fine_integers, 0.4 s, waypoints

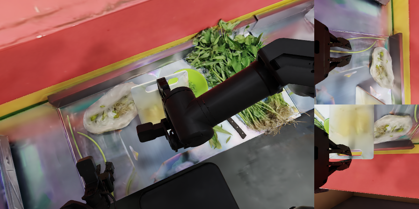R 516 -30 269, 86 -6 -51, 51 -3 86, 15. L 353 285 68, 48 -3 -88, -6 -100 0, 23. Camera 266 94 970, 25 -12 -96, -40 -92 1
51585,-2999,26853,16337,15255,8686,1472,35287,28454,6800,30236,-925,7787,2310

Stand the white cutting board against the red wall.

51298,-3175,34214,14584,15461,10220,0,35293,28435,6806,30237,-903,7800,2408
